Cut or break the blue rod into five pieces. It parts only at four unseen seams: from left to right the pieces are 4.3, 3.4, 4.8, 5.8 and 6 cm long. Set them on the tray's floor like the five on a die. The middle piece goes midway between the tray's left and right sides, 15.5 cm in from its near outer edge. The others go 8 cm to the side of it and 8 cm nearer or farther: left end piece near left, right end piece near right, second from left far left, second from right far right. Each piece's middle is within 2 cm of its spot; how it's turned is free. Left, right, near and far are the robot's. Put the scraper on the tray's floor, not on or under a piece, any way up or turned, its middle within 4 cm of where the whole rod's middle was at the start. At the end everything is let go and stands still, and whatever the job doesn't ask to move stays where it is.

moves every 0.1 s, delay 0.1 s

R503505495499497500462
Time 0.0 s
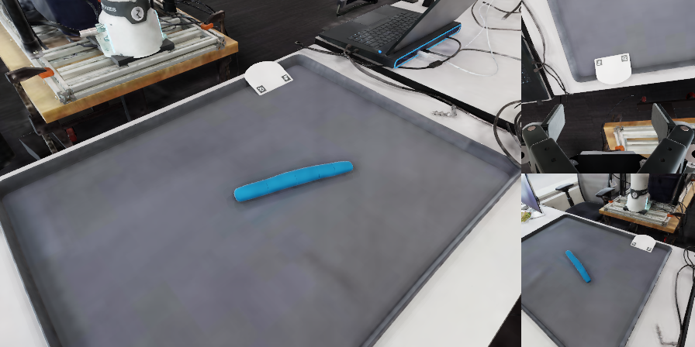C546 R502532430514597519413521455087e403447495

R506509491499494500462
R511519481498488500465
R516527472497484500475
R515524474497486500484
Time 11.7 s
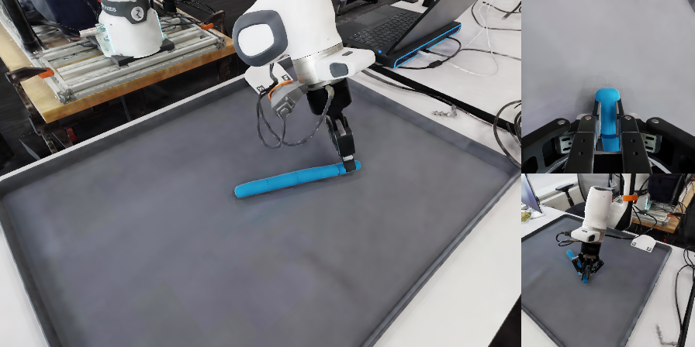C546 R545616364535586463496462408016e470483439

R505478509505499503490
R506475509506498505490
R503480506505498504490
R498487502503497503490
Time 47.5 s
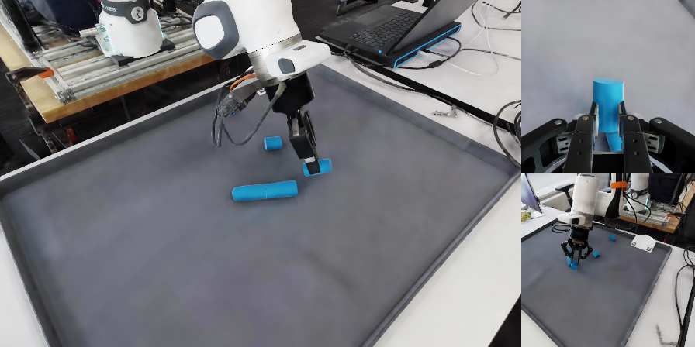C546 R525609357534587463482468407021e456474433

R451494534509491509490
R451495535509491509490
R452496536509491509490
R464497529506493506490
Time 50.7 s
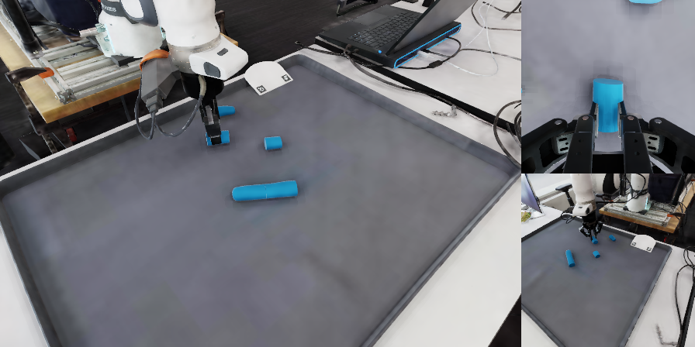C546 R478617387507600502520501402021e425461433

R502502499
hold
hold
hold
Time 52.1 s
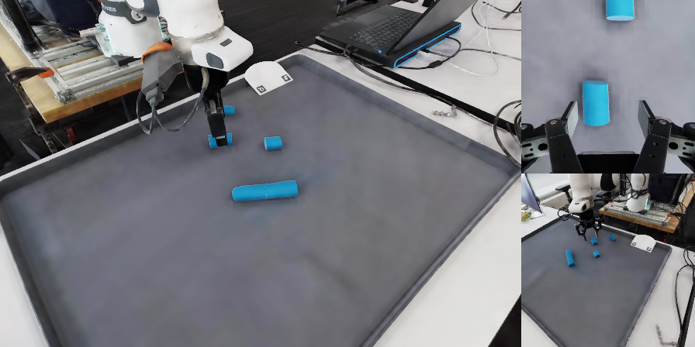C546 R481610382509600500517499401068e424459435

R517490466502500504514
R520499465503501504506
R523505463503502504500
R524508462503502504500
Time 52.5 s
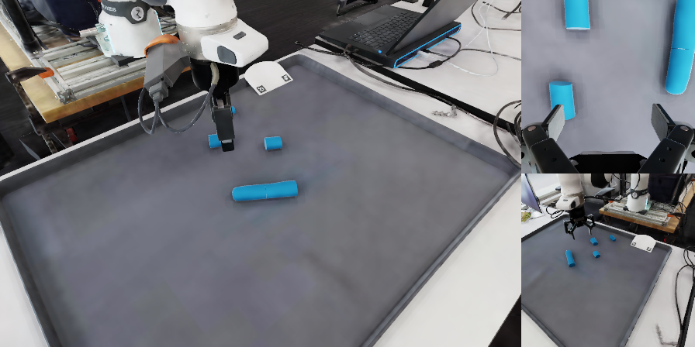C546 R486605371506600498516497401087e425460434

R524509460503502504500
R524509458503502504500
R523508459502502504500
R520516467502502503500
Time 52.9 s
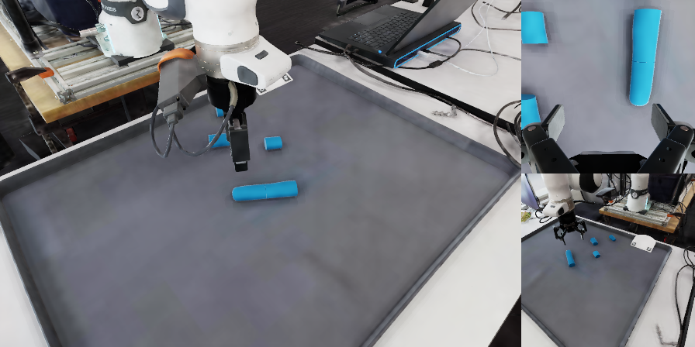C546 R492606359503600498514498401087e429467427

R515521476502501503500
R511524484503501503500
R508522489503501502500
R506519493502501502500
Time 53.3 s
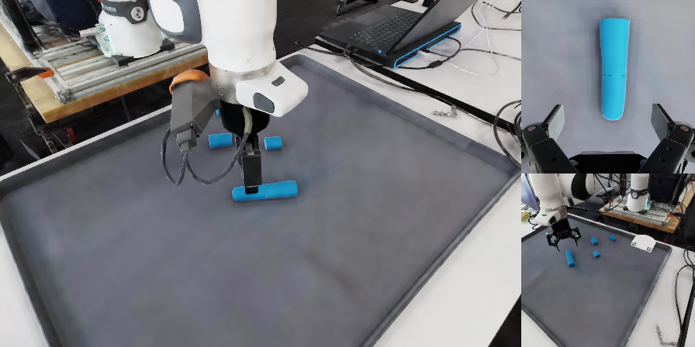C546 R496611351502600499513498401087e432473421

R504515496
R503512498
R503510499
R502509500
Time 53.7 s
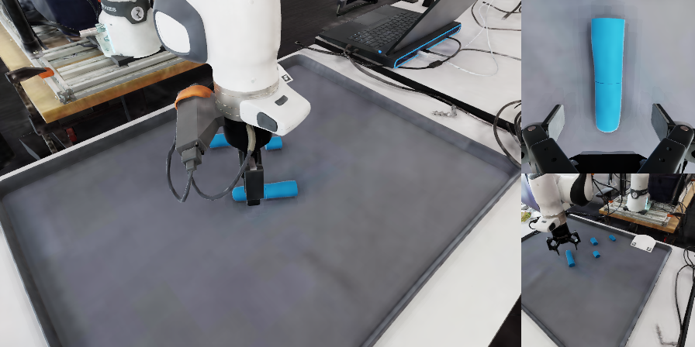C546 R497616350501600499513499401087e433477418

R502510500
R502508500
R503506499
R504503499
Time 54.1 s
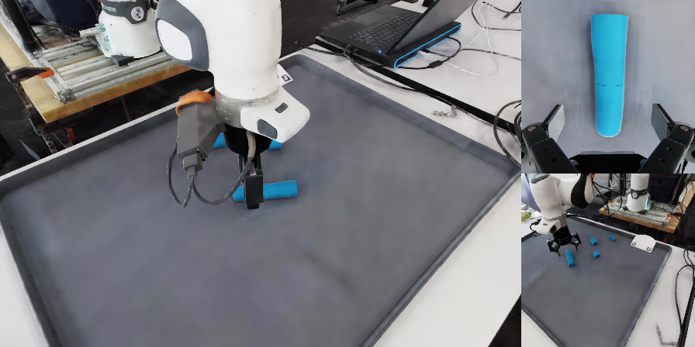C546 R496618350500600500513500401087e434479417

R504501499
R504501499
R504501499
R503501499
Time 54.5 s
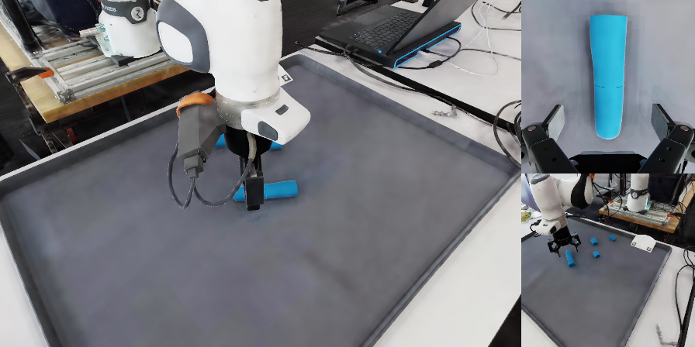C546 R497618350500600500513500401087e434479417

R502501500
hold
hold
hold
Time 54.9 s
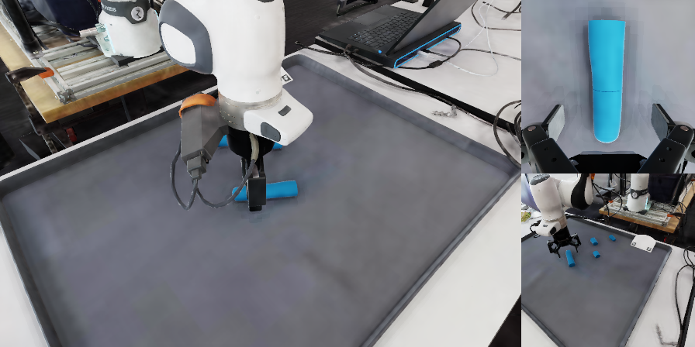C546 R497619350500600500513500401087e435480416

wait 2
R500499501500500500460
R500500501500500500460
R500500501500500500460
R500500501500500500460
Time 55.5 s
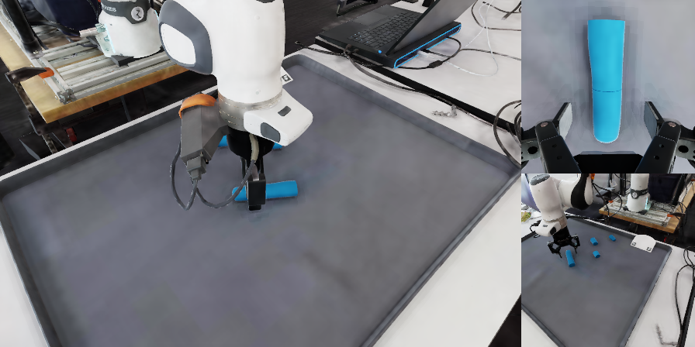C546 R497619350500600500513500401070e435480416

R499500501500500500460
R499500500500500500460
R499500500500500500460
R499500500500500500462
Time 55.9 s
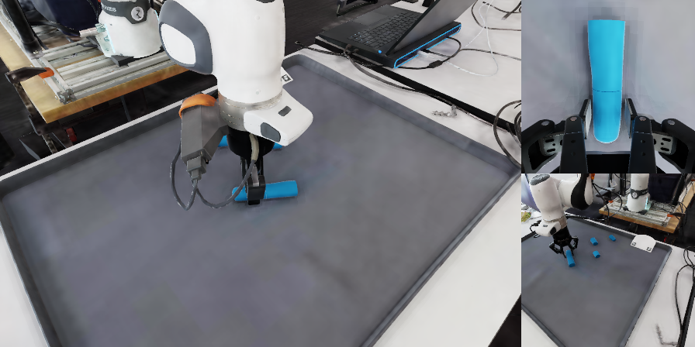C546 R497619350500600500513500401033e435480416

R500500501500500500471
R500500501500500500480
R499498500497500502481
R499496500494500504481
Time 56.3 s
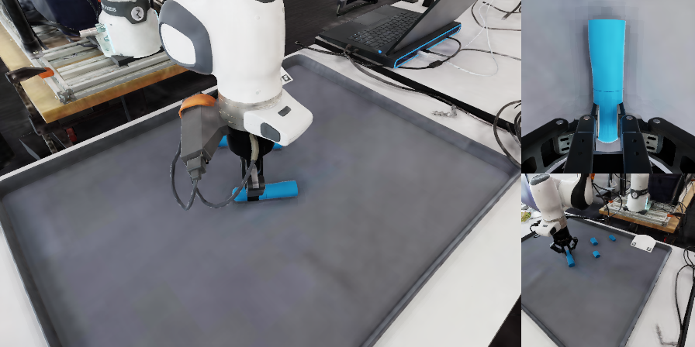C546 R497619349500600500513500401019e435480417

R499494499488499506490
R499491499482498506490
R499491499478498505490
R498491500476498502490
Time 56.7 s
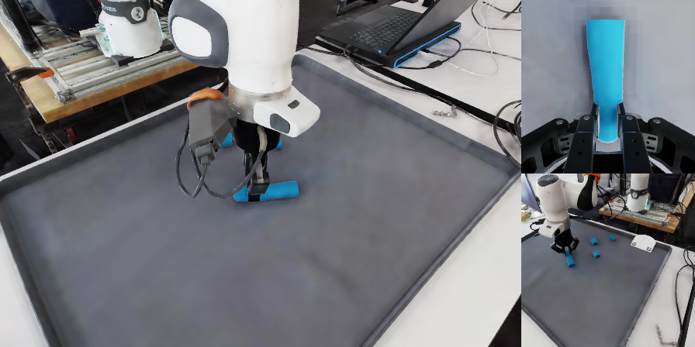C546 R498619349494599491514492401019e439478419

R497491502476498501490
R495491504476498500490
R494491506479495503490
R494491506482493507490
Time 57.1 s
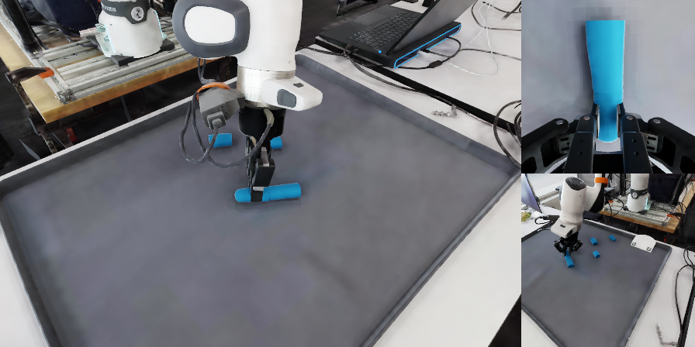C546 R499617347492592462518464408019e449475427

R494493506488490512490
R493495505493489515490
R492496505496488518490
R492497504497486521490
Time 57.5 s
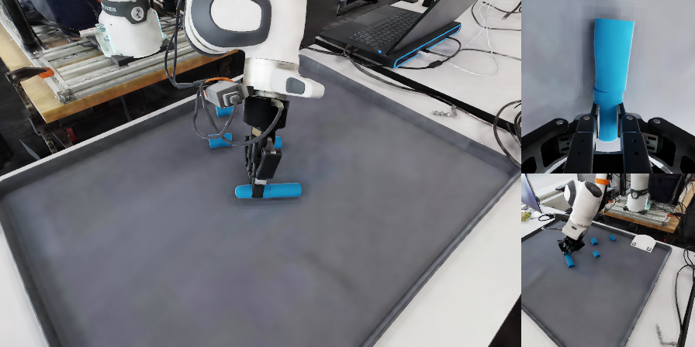C546 R499616347487585449531455416019e457474433

R493498503498485522490
R494499502498485521490
R496500501498487518490
R497501499498489515490
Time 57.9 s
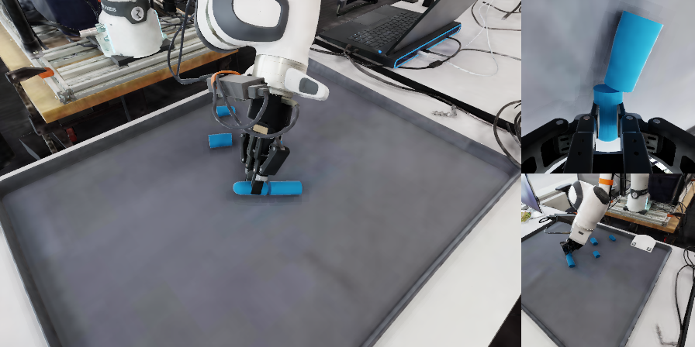C546 R497615349477580445549460422019e459474435

R498501498499492510490
R498501497500495507490
R492494496501498504490
R487488495502500503490
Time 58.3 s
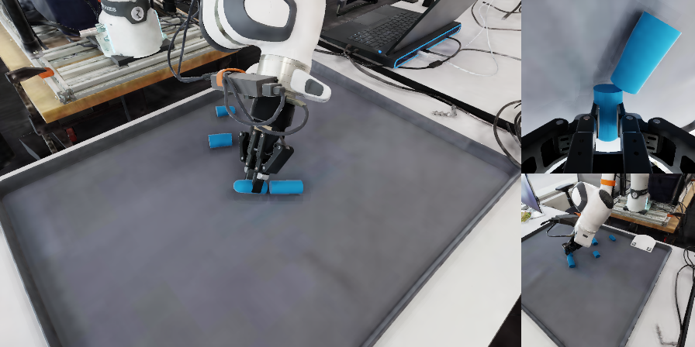C546 R497615349475578442557464426019e460475436

R483482495504503501490
R481476497506505500490
R483480500505504500490
R487486505504502501490
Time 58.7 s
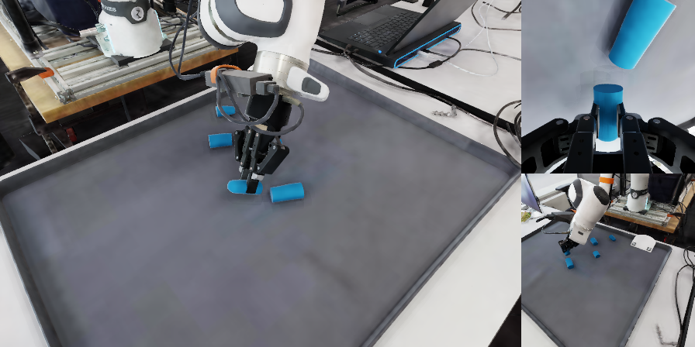C546 R495612346473578444555465425019e459474436

R490493510504501501490
R492498512504500501490
R493499511504500502490
R493498510504500502490
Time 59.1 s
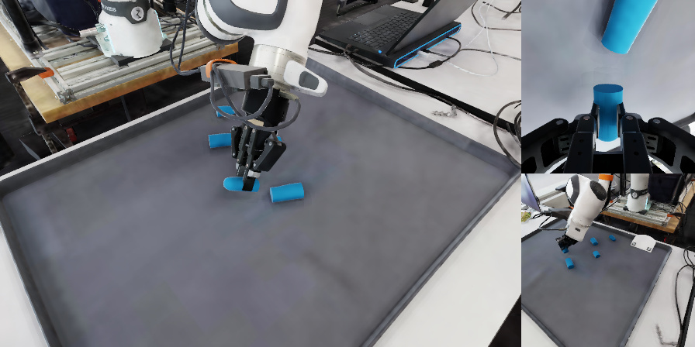C546 R493609345473579445554465424019e457472437

R493497508503500501490
R495496505
R496497502
R498499501
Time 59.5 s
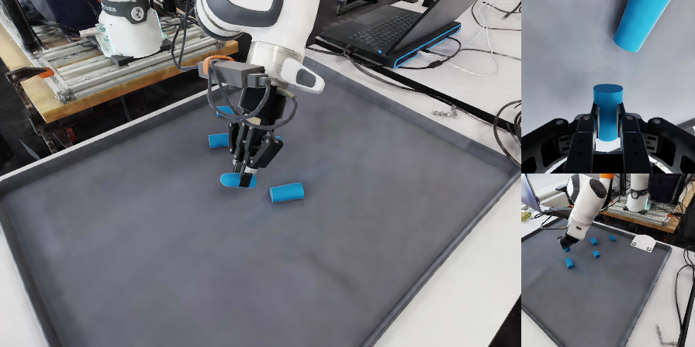C546 R492609348472580447554468423019e455470437

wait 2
R502502499
R501501499
R501501498
R501501498
R501501498
R501501498
R501501498
R501501498
R501501498
R501501498
R501501498
R501501498
R501501498
R492500507503503498490
R484499517506505496490
